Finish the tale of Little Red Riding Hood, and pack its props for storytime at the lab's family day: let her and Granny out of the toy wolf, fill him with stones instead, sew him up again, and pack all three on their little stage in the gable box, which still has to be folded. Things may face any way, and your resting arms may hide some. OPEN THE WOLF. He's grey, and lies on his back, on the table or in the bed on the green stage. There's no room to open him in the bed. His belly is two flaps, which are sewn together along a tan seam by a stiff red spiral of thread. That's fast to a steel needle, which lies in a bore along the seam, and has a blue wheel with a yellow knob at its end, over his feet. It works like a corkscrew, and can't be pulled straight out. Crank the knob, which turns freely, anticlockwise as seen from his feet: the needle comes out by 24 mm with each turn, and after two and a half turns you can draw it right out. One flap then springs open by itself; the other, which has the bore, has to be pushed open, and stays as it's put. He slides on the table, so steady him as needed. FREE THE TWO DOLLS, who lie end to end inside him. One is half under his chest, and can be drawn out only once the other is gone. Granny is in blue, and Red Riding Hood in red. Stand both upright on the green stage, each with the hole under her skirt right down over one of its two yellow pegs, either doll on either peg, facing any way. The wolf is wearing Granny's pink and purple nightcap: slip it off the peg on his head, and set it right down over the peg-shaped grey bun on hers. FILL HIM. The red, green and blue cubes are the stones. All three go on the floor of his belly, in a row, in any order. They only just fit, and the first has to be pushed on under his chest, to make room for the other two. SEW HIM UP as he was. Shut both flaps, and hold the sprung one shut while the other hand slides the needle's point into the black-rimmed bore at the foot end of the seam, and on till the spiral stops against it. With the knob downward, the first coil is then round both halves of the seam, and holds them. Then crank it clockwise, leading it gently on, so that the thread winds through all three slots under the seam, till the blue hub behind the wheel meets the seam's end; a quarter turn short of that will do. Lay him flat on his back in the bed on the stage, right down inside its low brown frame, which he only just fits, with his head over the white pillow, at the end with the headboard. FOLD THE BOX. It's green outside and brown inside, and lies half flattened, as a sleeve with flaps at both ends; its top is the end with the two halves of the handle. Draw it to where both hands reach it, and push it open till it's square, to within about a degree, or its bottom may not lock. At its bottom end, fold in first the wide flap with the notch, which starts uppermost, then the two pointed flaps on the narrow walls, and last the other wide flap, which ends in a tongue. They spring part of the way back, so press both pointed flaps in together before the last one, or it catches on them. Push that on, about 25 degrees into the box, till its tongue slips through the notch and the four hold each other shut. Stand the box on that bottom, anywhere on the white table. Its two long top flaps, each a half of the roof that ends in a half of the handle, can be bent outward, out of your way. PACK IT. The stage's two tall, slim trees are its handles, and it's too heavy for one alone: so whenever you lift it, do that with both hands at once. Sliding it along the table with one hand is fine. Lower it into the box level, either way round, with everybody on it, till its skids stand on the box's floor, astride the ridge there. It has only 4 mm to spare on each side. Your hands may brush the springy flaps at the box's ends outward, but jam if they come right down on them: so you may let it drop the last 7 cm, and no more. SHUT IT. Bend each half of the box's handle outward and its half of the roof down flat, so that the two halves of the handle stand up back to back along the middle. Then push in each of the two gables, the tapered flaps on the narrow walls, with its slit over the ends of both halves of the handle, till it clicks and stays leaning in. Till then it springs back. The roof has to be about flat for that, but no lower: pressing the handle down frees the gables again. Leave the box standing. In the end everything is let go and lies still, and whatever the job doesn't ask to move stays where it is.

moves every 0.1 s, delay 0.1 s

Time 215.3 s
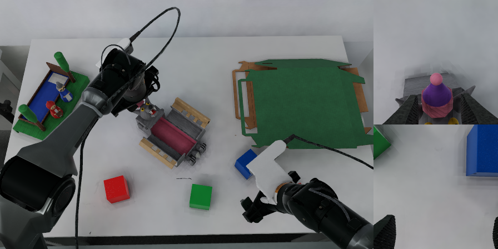C565 R541696299476593528577501564075 L471688357497597523567485572035

L497510503
L497507502
L497505501
L497504501
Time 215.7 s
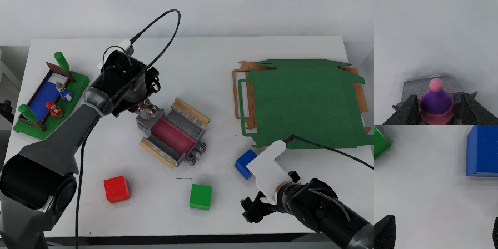C565 R541696299476593528577501564075 L471690357497597523567485573035

L498504501
L498504501
L498504501
L498504500
L497504500
L498503500
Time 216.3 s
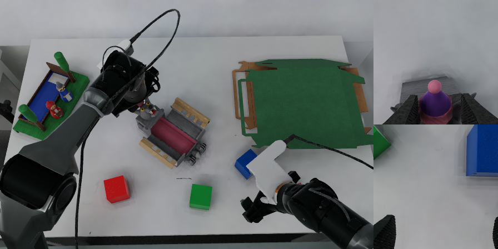C565 R541696299476593528577501564075 L471690358497597524567484573035

L498503499
L498503499
L498503499
L498503499
L498503499
L498503499
L498503499
L498503499
L499502499
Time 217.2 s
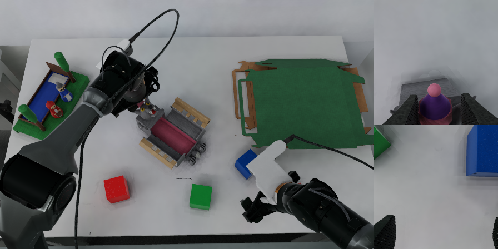C565 R541696299476593528577501564075 L471691358497597524567484573035

L500502498
L500501498
L500501498
L500501498
L500501498
L500501498
L500501498
L500501498500500501465
L500501498500500501465
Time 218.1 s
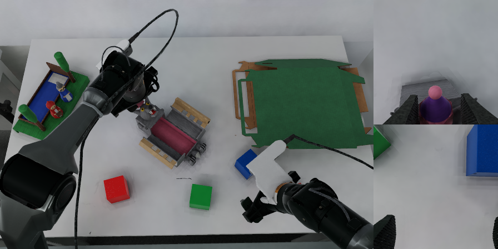C565 R541696299476593528577501564075 L471691358497597523566484573029

L501499500500500500478
L500499500500500501478
L500499500500501501478
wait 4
L497496504501500500490
L494492507
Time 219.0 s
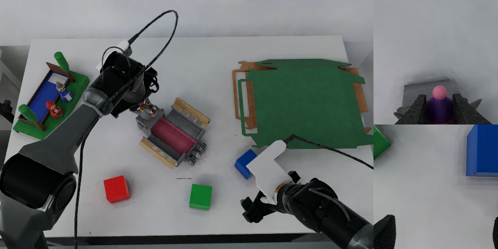C565 R541696299476593528577501564075 L470691358497597523566485574023

L492490509
L489488511
L487485512504500499490
L488481513506500498490
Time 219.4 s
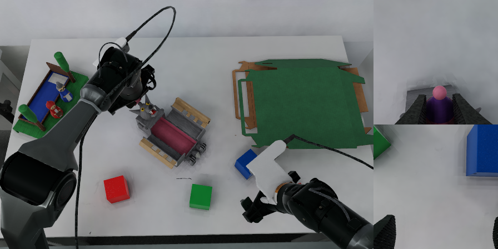C565 R541696299476593528577501564075 L468690359495597522566486574023

L498475517511504494490
L507469522516508491490
L520470526520512487490
L529475526520515485490
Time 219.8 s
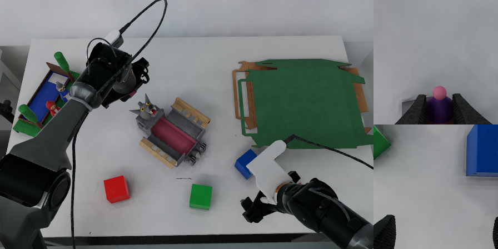C565 R541696299476593528577501564075 L467686364501596529569478569023

L532479527521516485490
L533479527522515485490
L529477529525513486490
L526475530527511486490
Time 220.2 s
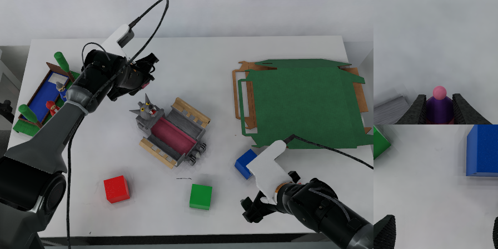C565 R541696299476593528577501564075 L475685369519589542575459552023

L517474531530508489490
L509473533532505491490
L495470534533500496490
L484467534534495499490
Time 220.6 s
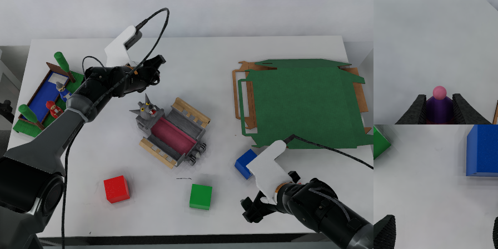C565 R541696299476593528577501564075 L480687375532576556577444532023

L473465532533492503490
L467464529533490505490
L460463525531487508490
L455462521530485511490
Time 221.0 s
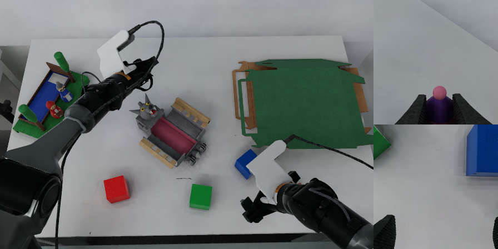C565 R541696299476593528577501564075 L474687381526562574580443520023

L449465516525483514490
L443469511522481516490
L454471508517484513490
L453473504516484513490
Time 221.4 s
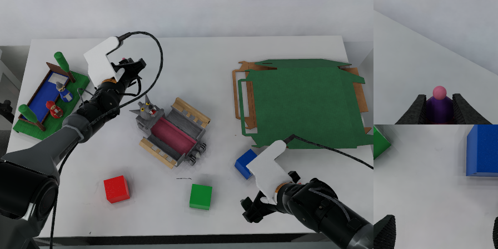C565 R541696299476593528577501564075 L462685383510551586585451519023

L450473501515483515490
L456473501514485513490
L454475497512484514490
L451477493510483516490
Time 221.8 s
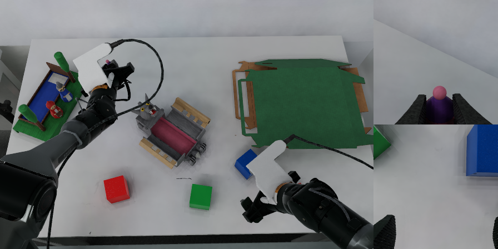C565 R541696299476593528577501564075 L452686382494545589589462526023

L459477494509486514490
L457478491508485515490
L453478487507483516490
L460478490507485514490
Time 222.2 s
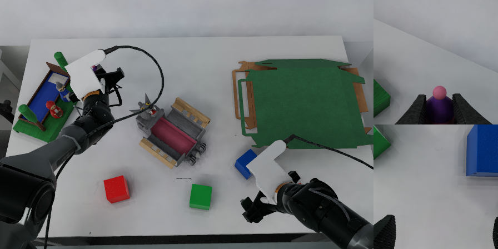C565 R541696299476593528577501564075 L442686378479543588590474535023

L460479488506485514490
L462480486505486514490
L462481485504487514490
L470480490505489511490
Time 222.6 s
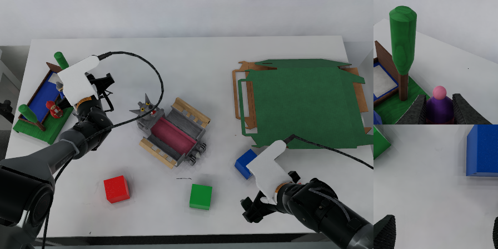C565 R541696299476593528577501564075 L433687374465541584588485544023

L473480492505490510490
L474480492505490510490
L474481492505491510490
L475481492505491510490
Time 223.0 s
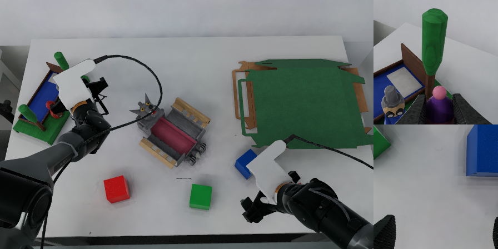C565 R541696299476593528577501564075 L428687371458540581587491549023

L477481493505492509490
L479480494505492509490
L479481494505492509490
L479481494505492509490
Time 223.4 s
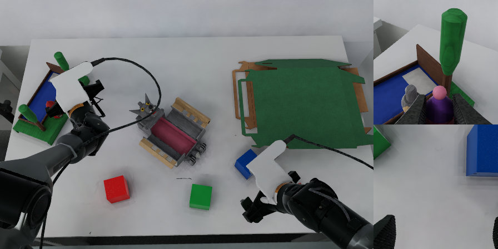C565 R541696299476593528577501564075 L425687369453539579585495552023

L481481495505493508490
L483481496505494507490
L485481497505494507490
L486481498506494507490
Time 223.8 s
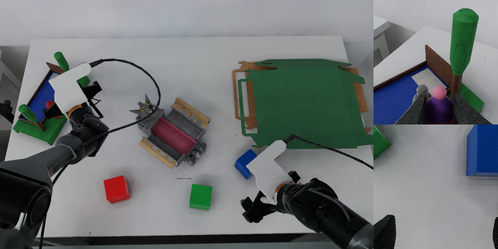C565 R541696299476593528577501564075 L423687368451539578584498554023

L486481499506495506490
L487481499506495506490
L488482499506495506490
L488482499506495506490
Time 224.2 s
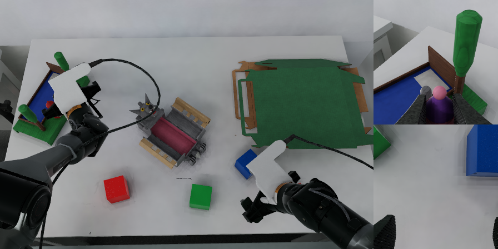C565 R541696299476593528577501564075 L423687368450538578584498555023

L488481499506495506490
L488482499506496506490
L489482499506496506490
L489482499506496506490
L489481500506496506490
L489481500506496506490
L489481500506496506490
L489481500506496506490
L489481500506496506490
L490483500505496505490
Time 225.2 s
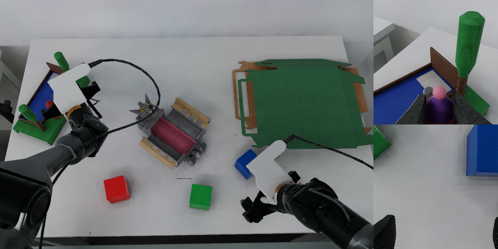C565 R541696299476593528577501564075 L422686368449537578583499555023

L492486500504497503490
L495491501503498502490
L497493501502499502490
L497494501
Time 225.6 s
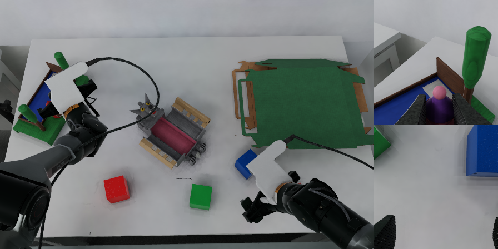C565 R541696299476593528577501564075 L420684368447534578582499557023

L497494501
L497494501
L497494501
L498494501
L498494501
L497494501
L497494501
L497494501
L498494501
L498494501
L498495501
L499495501
L499495501
L499496501
L499496501
L499496501
L499496501
L499496501
L499496501
L500497501
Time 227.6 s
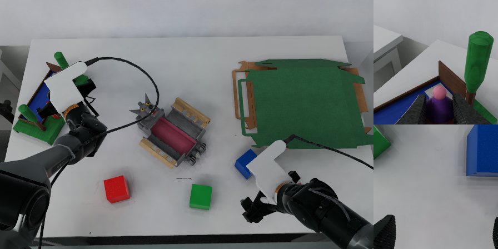C565 R541696299476593528577501564075 L420683368446532578582500557023

hold
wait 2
L497500503
L495502506
L494503507
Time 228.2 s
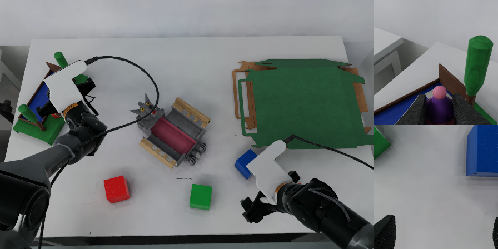C565 R541696299476593528577501564075 L419682368445531578582500558023

L495506508
L496509508
L497510508
L497509507
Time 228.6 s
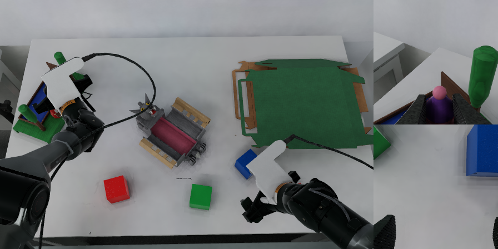C565 R541696299476593528577501564075 L417682370445530578582500558023

L499508505
L500507502
L501506501
L501505501
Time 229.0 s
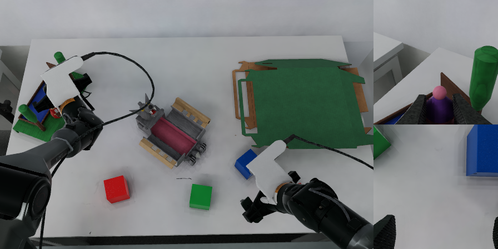C565 R541696299476593528577501564075 L417683372445530578582501558023

L501506501
L501506501
L501506501
L501505500
L501505500
L500505500
L500504500
L500504500
L500504500
L500504500
L500504500
L501504500
L501504500
L500503500
L500503500
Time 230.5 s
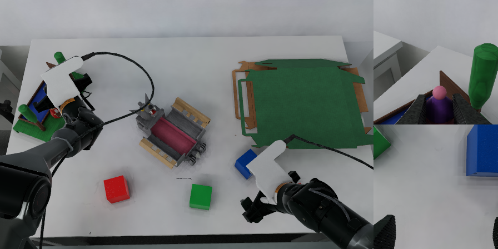C565 R541696299476593528577501564075 L417684372445531578582500558023

L500503500
L500502500
L500502500
L501502500
L501502500
L500502500
L501504500
L501505500500499499490
L501506499
L501505499
L501503499
hold
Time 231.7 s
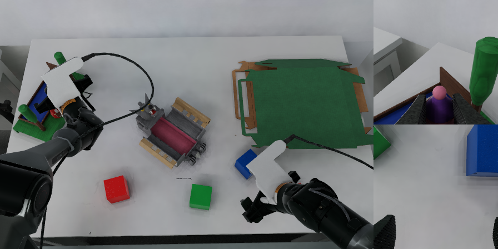C565 R541696299476593528577501564075 L417685372445532577581499558023

hold
hold
hold
hold
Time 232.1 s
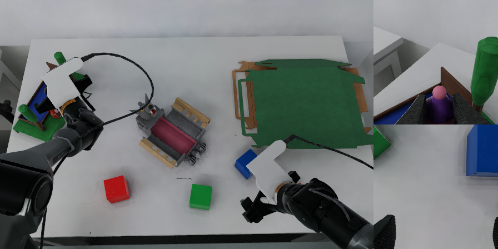C565 R541696299476593528577501564075 L416685372445532577581499559023

hold
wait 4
L500503499
L500505500
L500507500500499500490
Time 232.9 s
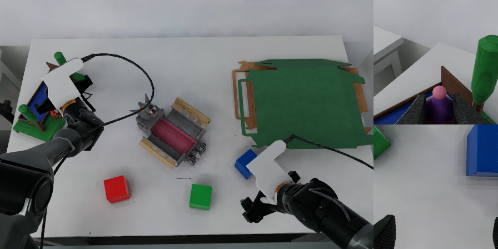C565 R541696299476593528577501564075 L416686372445532577581499559023

L500507500
L500507500
L500507500
L500507500
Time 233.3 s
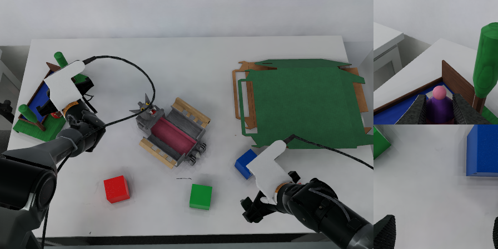C565 R541696299476593528577501564075 L416688372444532576581499559023

L500507501
L500504501
L499503500
L499503499
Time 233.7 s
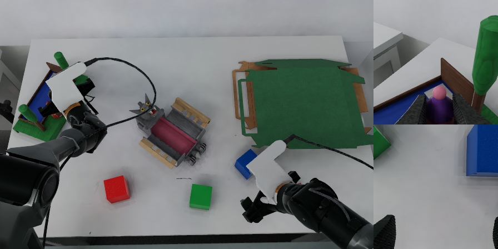C565 R541696299476593528577501564075 L417690372444531577581499559023

L499503499
L499504499
L499503499
L499503499
L499503499
L499504499
L499504499
L499503499
L500503499
L500503499
L499503500
L499503499
L500503499
L500503500
L499503499
L499503499
L499503499
L499503499
L499503499
L500503500
L500503500
L500503500
L500503500500500499520
L501503500500501499520
L501503500500501499515
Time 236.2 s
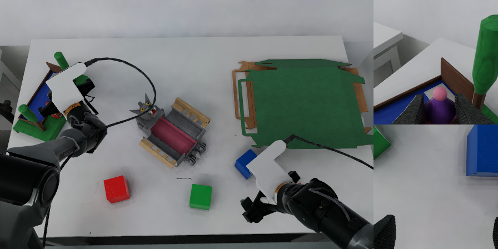C565 R541696299476593528577501564075 L417690372444531577581499559033

hold
L501497501
L500497501
L500497501
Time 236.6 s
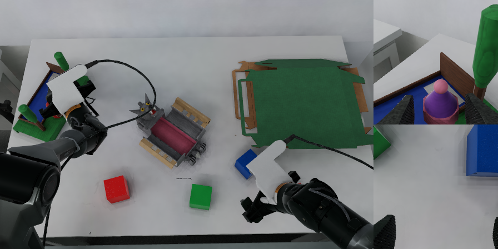C565 R541696299476593528577501564075 L417691371445532577581499558041

L500496501
L500496501
L500496501
L500496501
L500496501
L500496501
L500496501
L500497501
L500497501
L499497501
L499497501
L500497501
L499498501
L499498501
L499498501
L499498501
L499498501
L499498501
L499498501
L499498501
L499498501
L500498501
L500498501
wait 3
R500499504500508500500 L507496492
R500499508499516500500 L513493483499500500500
R499498511499522501500 L516492481499501497490
R500497514500524501500 L517493483499503495490
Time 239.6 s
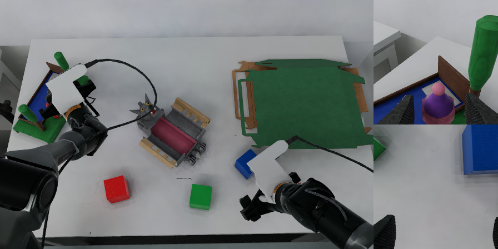C565 R541696300478593529583502556075 L419688370446531578581497558039

R501497514500524500500 L513493493501505489473
R501497514500524500500 L512495501502508484477
R502496514500524499500 L512496504502509480480
R503496513500525499500 L511496504502510479490
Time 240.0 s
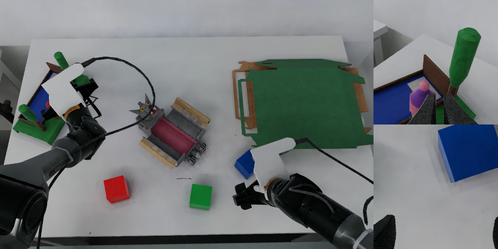C565 R541696304486593533595504531075 L423683368454535582583483553005

R503496513500525499500 L511496502500510478500
R504496513500524499500 L511496499499510477500
R505495513500524498500 L511496494497509477500
R505495513501524498500 L510497490495509476500
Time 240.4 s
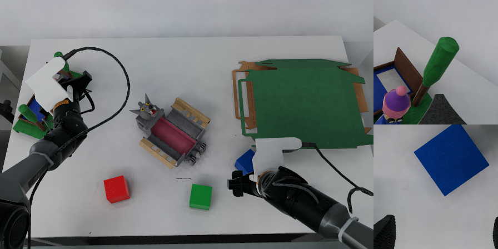C565 R540696307495594534600505502075 L426679369473542587580460544000

R506494513501525498500 L508498483493507476500
R506494513501525498500 L506500477490506476500
R505494512500525498500 L504504468486504477500
R505495512500525499500 L502508462483502477500
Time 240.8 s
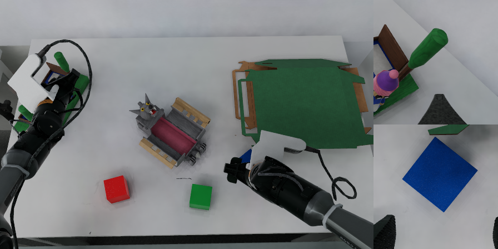C565 R539696311503594533596506474075 L427674364491550586570442541000

R504495511500523499500 L499512457481499481500
R505495510500522498500 L495515455480496484500
R506495508500518498500 L494517461482496488500
R507495507500518498500 L493517461483493489500
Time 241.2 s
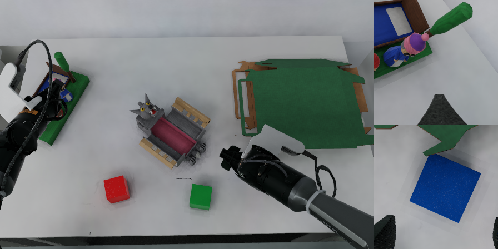C565 R537696315509595531587508451075 L425673351500564577560439551000

R506495507499518499500 L491517460483492490500
R506495507499518499500 L491517462483492492500
R506495506499518499500 L490518461483491493500
R506495506499518498500 L491518462484490493500
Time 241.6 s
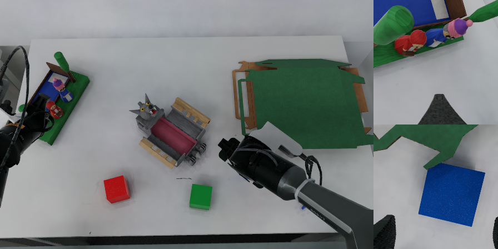C565 R536696317512595527576509435075 L420673339498574567552443564000

R506494505499516498500 L491518464484490493500
R508493503499512498500 L495517475487492494500
R509493501500507497500 L497517479489493494500
R510492499500504497500 L498516481490494494500
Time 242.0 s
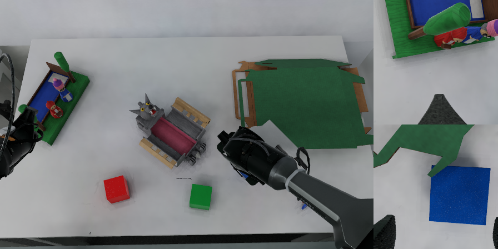C565 R535697319514596524565509425075 L416674329492580559544450574000

R510492499500502496500 L499516482490494494500
R510492498500501496500 L500517483490495494500
R510492498500501496500 L501517486490496494500
R510492498501501496500 L501517487491497495500
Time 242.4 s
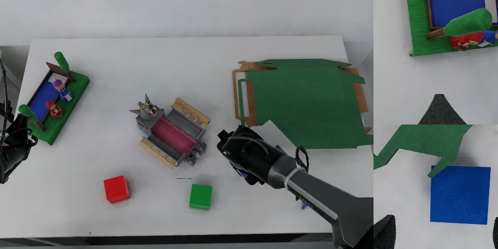C565 R534697320514596523564509424075 L414673324489583555540452579000

R511492498501501496500 L502517488491497495500
R511492498500501496500 L502517489491497495500
R510492498500501496500 L503518489491496494500
R511492498501501496500 L504517491492497494500
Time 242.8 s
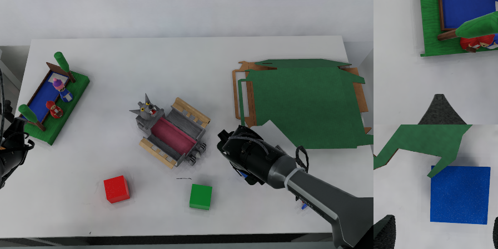C565 R534697320514596523564509423075 L412674321487584553537455581000

R511492498501501496500 L505517493493498494500
R510492498500501496500 L505517495493499494500
R510492498500500496500 L506517496493499494500
R510492498501500496500 L506517497493500494500
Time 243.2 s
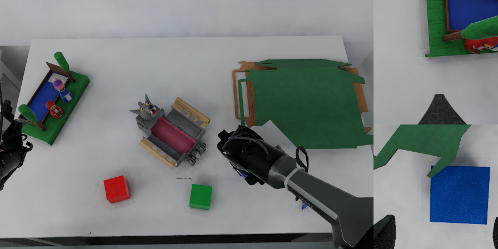C565 R534697320514596523563509423075 L411673320486584552536455582000

R510492499501500496500 L507517497493500494500
R510492499501501496500 L507517497493500494500
R510492498500500496500 L507517497493500494500
R510492498500500496500 L507517497493500494500
R510492499501500496500 L507517497493500494500
R510492499501501496500 L507517497493500494500
R510492499501501496500 L507517497493500494500
R510492498500500496500 L506515498494500495500
R510492498500500496500 L504511499496500496500
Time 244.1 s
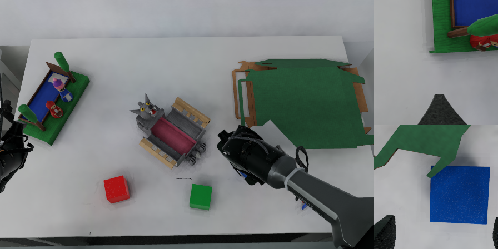C565 R534697319514596523563509423075 L412676319488586549534457584000

R511492499501500496500 L503506500
R511492499501501496500 L502504500
R510492499501501496500 L502503500
R510492498501500496500 L501503500
